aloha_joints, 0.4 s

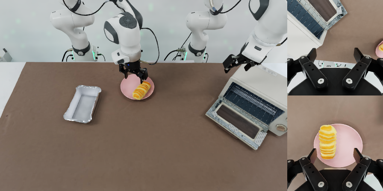R joints 13 0 27 -124 3 127 66, 408 -46 132, 1 6 -100, -45 -89 -6, 88. L joints -5 0 -2 -93 0 84 -9, 517 387 317, -19 1 -98, 10 -99 -3, 87. Camera 1049 -48 872, -59 5 -81, 4 100 4
[-0.082, 0.007, -0.043, -1.619, 0.005, 1.467, -0.157, 0.99, 0.229, 0.000, 0.464, -2.172, 0.047, 2.225, 1.159, 1.00]

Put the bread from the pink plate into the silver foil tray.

[-0.082, 0.007, -0.043, -1.619, 0.005, 1.467, -0.157, 0.99, 0.264, 0.084, 0.483, -2.165, -0.031, 2.306, 1.315, 1.00]
